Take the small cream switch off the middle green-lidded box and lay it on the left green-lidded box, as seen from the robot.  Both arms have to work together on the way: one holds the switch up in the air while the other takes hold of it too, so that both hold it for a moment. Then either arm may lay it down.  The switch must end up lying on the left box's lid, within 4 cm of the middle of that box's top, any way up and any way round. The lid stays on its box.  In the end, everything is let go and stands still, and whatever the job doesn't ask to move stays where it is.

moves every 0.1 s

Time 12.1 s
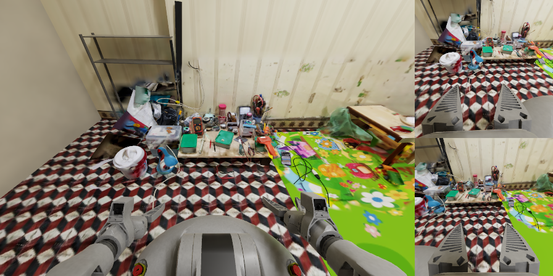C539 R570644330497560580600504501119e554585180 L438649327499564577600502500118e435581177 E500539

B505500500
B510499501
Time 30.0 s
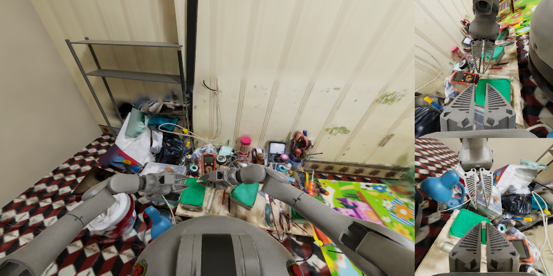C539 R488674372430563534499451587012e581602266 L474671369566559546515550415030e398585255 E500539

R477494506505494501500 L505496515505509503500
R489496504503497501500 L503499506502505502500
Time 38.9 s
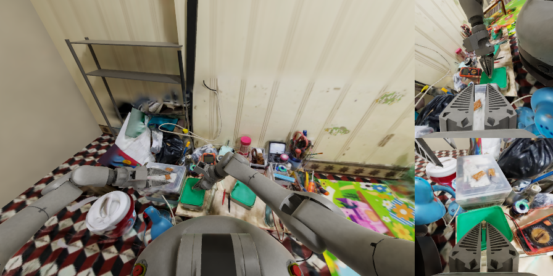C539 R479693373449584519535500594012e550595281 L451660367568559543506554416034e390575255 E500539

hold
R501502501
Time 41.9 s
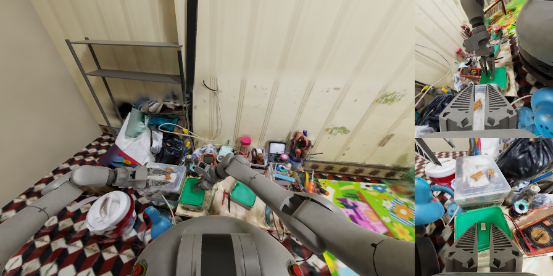C539 R480692374448583520535499594035e552596280 L451660367568559543506554416034e390575255 E500539

R507474495500500503500
R512474494501500503500
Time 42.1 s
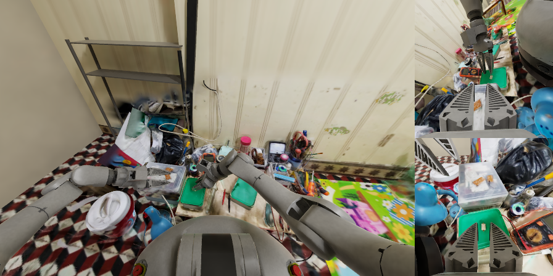C539 R481686374446581521535499594035e556598278 L451660367568559543506554416034e390575255 E500539

R514476494501499504500
R513484493
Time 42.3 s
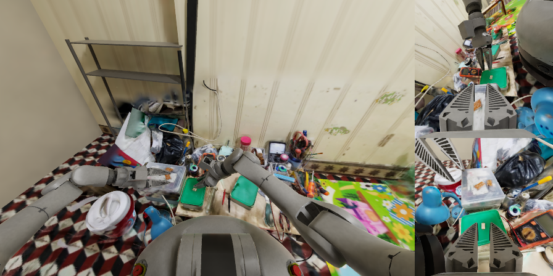C539 R483682373444580521535499594035e559599277 L451660367568559543506554416034e390575255 E500539

R511489494500500502500
R506494495
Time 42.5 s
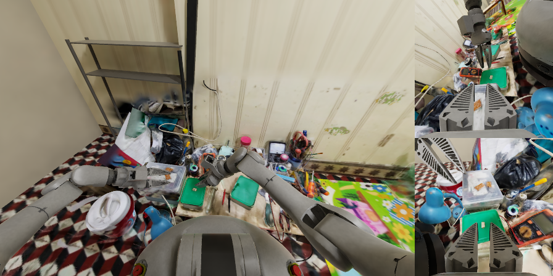C539 R485679372442579522535499594035e562600275 L451660367568559543506554416034e390575255 E500539

R503500496
R500501498
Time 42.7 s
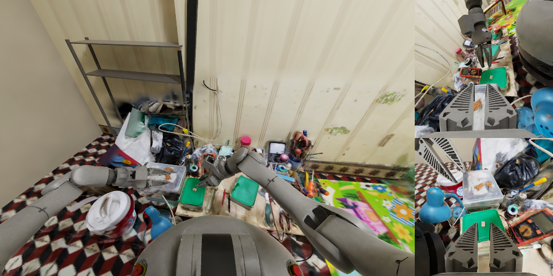C539 R486679372442579522535499594035e563600275 L451660367568559543506554416034e390575255 E500539

hold
hold
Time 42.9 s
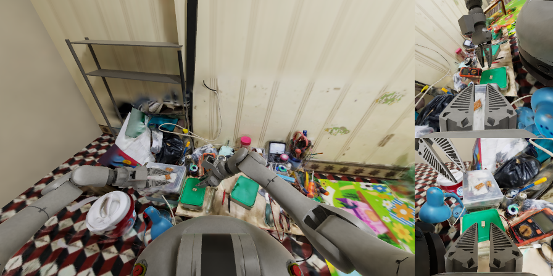C539 R486680372442579522535500594035e563600275 L451660367568559543506554416034e390575255 E500539

hold
hold
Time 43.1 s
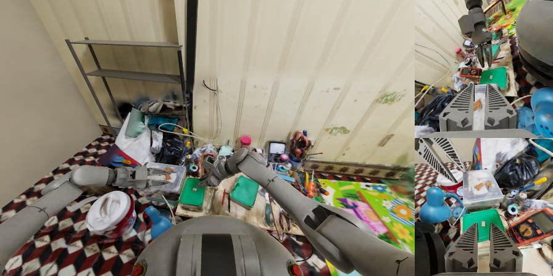C539 R486680372442579522535500594035e563600275 L451660367568559543506554416034e390575255 E500539

hold
hold
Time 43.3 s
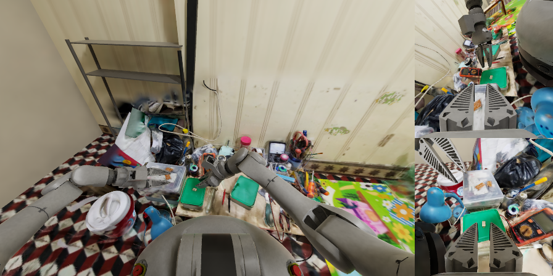C539 R485680371442579521535500594035e563600275 L451660367568559543506554416034e390575255 E500539

hold
hold
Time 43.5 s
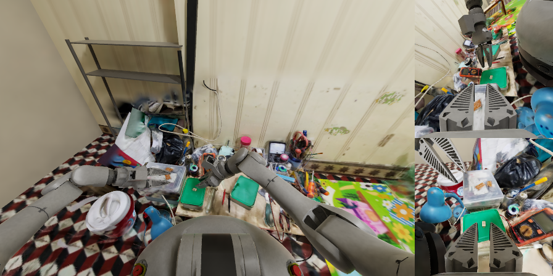C539 R485680371442579521535500594035e563600275 L451660367568559543506554416034e390575255 E500539

hold
hold
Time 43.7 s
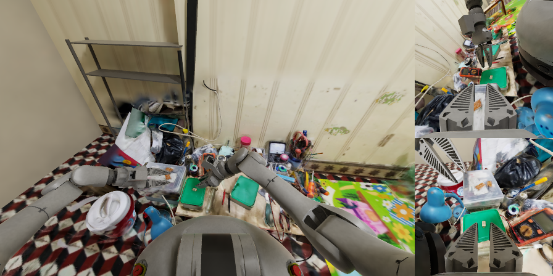C539 R485680371442579521535500594035e563600275 L451660367568559543506554416034e390575255 E500539

done
